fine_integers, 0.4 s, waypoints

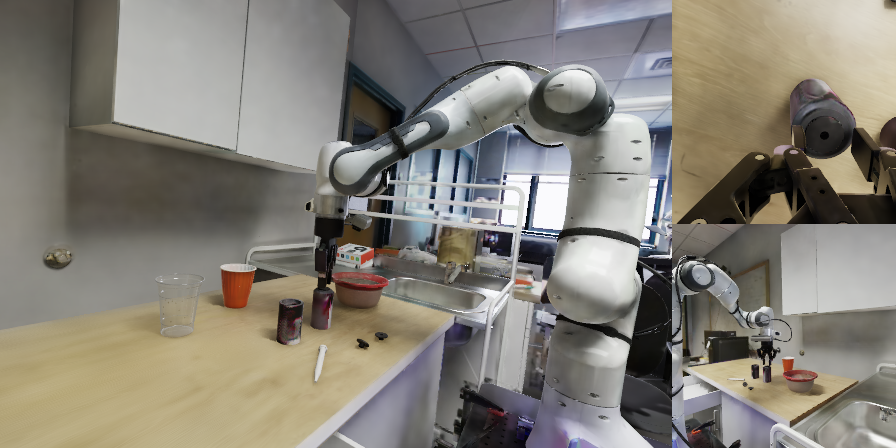R 540 64 267, -1 0 -100, -35 94 1, 41. Camera 85 741 464, 54 -84 -6, -83 -54 9
53992,6414,26659,5566,-30871,-73,4079

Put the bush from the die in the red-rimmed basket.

54137,6398,25368,5563,-30857,-76,4115
